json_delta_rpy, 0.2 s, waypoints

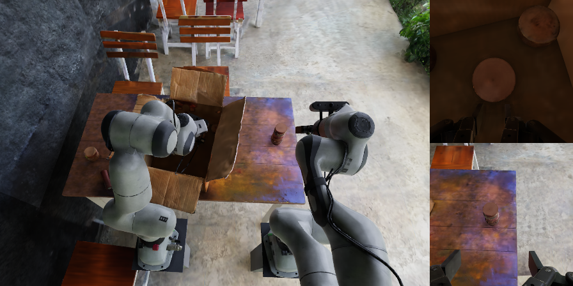R 356 -338 399, 50 -1 -87, 3 -100 3, 87. L 501 154 26, 26 -11 -96, -40 -92 0, 32. Camera -188 20 1242, 49 2 -87, 5 -100 0

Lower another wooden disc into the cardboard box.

{"left": {"position": {"x": 16.2, "y": -7.1, "z": -0.9}, "rotation": {"roll": -0.4, "pitch": -0.8, "yaw": 0.1}, "grip": 0.37}}
